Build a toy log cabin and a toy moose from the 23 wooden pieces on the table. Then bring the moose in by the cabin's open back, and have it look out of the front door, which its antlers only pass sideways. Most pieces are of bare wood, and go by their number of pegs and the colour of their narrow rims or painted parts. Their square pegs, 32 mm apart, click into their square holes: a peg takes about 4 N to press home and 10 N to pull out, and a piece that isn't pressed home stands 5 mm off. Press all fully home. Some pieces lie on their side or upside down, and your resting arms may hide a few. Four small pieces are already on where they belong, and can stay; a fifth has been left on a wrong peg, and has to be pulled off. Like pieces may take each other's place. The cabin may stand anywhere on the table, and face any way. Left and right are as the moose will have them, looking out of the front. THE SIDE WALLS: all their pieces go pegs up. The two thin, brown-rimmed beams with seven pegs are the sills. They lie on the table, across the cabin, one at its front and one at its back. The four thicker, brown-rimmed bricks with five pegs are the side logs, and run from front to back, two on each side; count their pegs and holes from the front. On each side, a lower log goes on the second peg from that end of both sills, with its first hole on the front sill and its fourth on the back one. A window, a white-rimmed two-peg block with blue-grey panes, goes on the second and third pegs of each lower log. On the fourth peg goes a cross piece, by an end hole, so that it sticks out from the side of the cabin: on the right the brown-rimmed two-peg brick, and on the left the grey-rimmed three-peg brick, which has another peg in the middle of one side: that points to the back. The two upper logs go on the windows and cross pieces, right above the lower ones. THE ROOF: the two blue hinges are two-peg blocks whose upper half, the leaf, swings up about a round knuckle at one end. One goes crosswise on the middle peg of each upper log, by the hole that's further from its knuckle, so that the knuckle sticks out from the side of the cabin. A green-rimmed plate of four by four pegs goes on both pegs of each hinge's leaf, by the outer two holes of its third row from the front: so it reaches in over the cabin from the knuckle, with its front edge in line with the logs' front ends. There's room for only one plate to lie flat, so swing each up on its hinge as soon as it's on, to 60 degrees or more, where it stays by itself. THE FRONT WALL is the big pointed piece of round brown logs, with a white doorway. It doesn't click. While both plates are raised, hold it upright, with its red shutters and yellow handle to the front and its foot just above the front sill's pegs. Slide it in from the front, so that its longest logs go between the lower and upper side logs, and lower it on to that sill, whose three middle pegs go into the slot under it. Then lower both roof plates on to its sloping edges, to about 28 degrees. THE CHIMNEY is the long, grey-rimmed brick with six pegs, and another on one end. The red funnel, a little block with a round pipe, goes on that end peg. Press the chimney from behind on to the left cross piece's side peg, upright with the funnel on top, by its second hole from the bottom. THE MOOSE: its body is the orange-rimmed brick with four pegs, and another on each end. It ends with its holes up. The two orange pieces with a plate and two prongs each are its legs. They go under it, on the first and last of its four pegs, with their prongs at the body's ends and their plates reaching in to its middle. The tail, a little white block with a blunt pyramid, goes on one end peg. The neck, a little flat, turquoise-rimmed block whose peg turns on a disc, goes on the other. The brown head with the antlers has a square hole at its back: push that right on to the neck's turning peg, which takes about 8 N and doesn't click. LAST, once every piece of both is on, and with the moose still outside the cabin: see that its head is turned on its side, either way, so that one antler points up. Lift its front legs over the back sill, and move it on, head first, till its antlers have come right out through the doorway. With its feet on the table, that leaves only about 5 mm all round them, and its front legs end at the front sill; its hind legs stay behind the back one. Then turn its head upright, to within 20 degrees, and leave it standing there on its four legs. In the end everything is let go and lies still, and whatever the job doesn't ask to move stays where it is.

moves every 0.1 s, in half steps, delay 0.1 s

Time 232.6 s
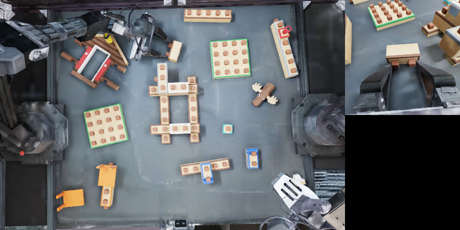C586 R580679211500600500573500432057 L498707320587542474471500404045

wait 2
L500474498
L500448498502500498490
L515404489508506496490
L529370479512510495490
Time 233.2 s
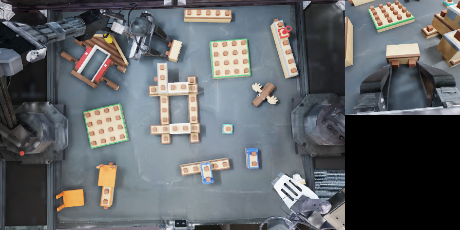C586 R580679211500600500573500432057 L498702320587542474471501404045

L549364446508520500490
L562368421504526508490
L564386391497534518490
L560404373493536526490
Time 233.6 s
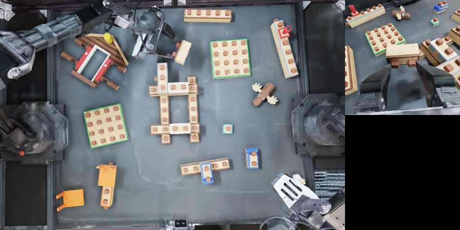C586 R580679211500600500573500432057 L507682308580547462458498409045

L543424362492538540490
L531436355492538548490
L509452358497534558490
L495462366501530564490
